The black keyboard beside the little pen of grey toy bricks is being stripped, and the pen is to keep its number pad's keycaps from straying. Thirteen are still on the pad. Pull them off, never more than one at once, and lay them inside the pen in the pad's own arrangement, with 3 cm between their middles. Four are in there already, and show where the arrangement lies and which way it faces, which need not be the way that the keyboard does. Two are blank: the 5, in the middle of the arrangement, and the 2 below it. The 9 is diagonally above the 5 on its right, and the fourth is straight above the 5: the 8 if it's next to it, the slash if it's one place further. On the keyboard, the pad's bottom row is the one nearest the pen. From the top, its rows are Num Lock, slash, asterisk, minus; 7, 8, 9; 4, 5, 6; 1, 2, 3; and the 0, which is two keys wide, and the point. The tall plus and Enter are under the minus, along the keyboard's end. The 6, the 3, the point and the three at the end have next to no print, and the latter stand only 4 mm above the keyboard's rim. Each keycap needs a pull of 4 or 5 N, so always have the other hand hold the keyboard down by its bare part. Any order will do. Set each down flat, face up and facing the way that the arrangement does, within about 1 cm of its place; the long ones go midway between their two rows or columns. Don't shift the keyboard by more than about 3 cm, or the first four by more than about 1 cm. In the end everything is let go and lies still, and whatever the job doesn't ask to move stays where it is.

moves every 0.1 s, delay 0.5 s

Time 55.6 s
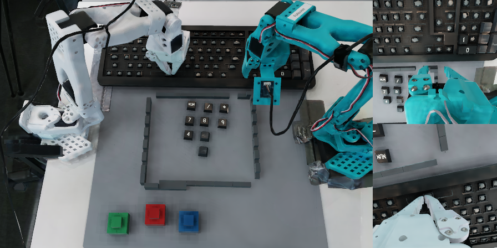C565 R485641346499600500598501478000 L529632339503600502600497494025

L508504505
L507504505
L506503505
L506503506
L507503505
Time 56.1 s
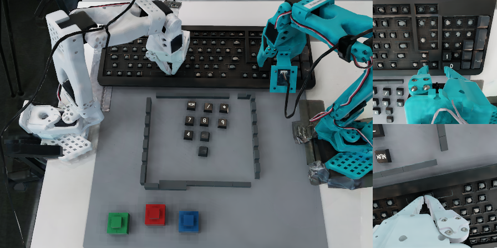C565 R485641346499600500598501478000 L536633345502600504600498495025

L504502504
L502501502
hold
L501500502
hold
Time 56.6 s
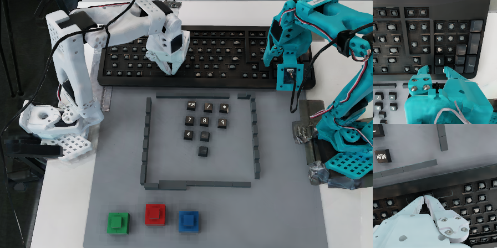C565 R485641346499600500598501478000 L539635347503600502600497495025

R500503500 L501503503
R500506500 L501507504
R500505499 L500508500
R500504500 L500508497499499499500
R500504500 L497507497499499499491
R500504500 L494505499499499500491
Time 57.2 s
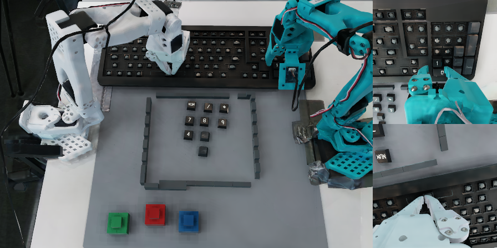C565 R485641346499600500598501478000 L540636348503600502600497495025

R500504500 L496502500500499500477
R500504500 L497502498499498500482
R500504500 L499502498499499500487
R500504500 L499502498499500500487
R500504500 L499501498499499500487
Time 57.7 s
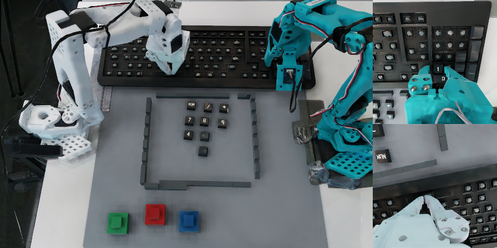C565 R485641346499600500598501478000 L540638349503600503600498495021

R500504500 L498501499
R500504500 L499501498
R500504500 L501496499499501499490
R500504500 L502491499
R500504500 L501491500
R500503500 L501491500
R500502500 L500490502
R500502500 L500489501
R500501500 L500489502
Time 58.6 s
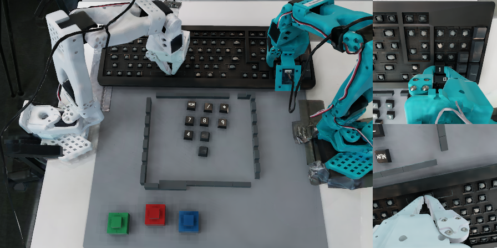C565 R485641346499600500598501478000 L539638349503600503600497496014

R500500500 L500489503
L500492503
L500495502
L500496502
L500496502
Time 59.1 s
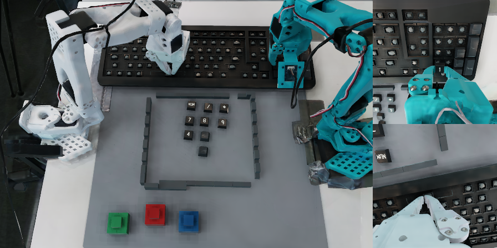C565 R485641346499600500598501478000 L540635348504600500600496496014

L501497502
L500496502
L501498501
L500498501
L500499501
